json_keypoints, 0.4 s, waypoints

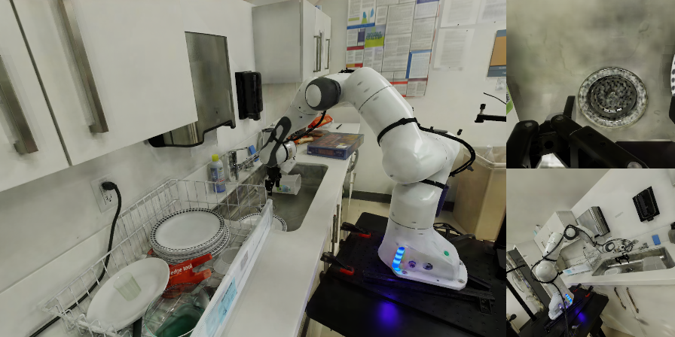R 629 -272 -32, 6 -7 -100, -9 99 -8, 88. Camera -12 762 597, 55 -75 -37, -82 -57 -8
{"arm": {"points": [622.0, -263.0, 87.5, 633.2, -325.6, -27.7, 624.0, -218.3, -36.3]}}

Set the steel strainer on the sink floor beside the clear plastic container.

{"arm": {"points": [651.9, -259.7, 46.3, 660.5, -296.8, -70.9, 655.9, -241.2, -75.5]}}
